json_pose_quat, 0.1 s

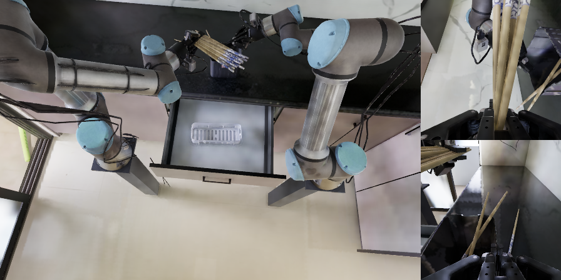R 549 -8 120, -5 82 -57, 100 6 0, 4. L 469 120 240, 84 -54 -11, -11 4 -99, 8. Camera -304 28 1054, 36 1 -93, 9 -100 2
{"right": {"position": [0.549, -0.008, 0.120], "rotation": [0.336, -0.608, -0.645, -0.318], "gripper": 0.004}, "left": {"position": [0.469, 0.120, 0.240], "rotation": [0.312, -0.366, 0.650, -0.589], "gripper": 0.008}}

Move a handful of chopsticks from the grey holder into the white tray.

{"right": {"gripper": 0.000}, "left": {"position": [0.384, 0.138, 0.230], "rotation": [0.323, -0.364, 0.623, -0.612], "gripper": 0.000}}
